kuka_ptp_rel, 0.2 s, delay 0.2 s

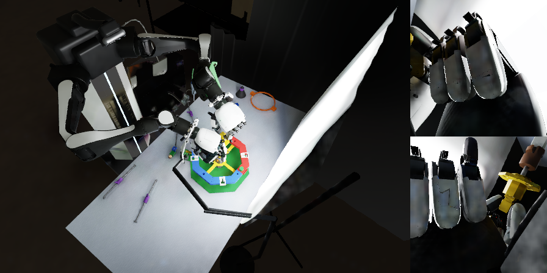R joints 4 -86 70 -62 -46 -8, 533 28 231, 3 38 -92, -93 -34 -17, 91, tips 35 125 70, 36 9 77, 23 74 8, 39 72 -5, 53 72 -17. L joints -17 -74 67 44 57 17, 524 112 286, 0 -51 -86, 100 1 0, 14, tips 31 -93 69, 31 -52 72, 20 -74 9, 32 -73 -5, 47 -73 -20. Camera 792 -290 1024, -36 40 -84, 74 67 0

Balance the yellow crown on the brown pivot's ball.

R: GRIP(95.0)
L: PTP_REL {A1 0.19, A2 -0.02, A3 0.05, A4 0.20, A5 -0.41, A6 -0.15}
L: GRIP(0.0)
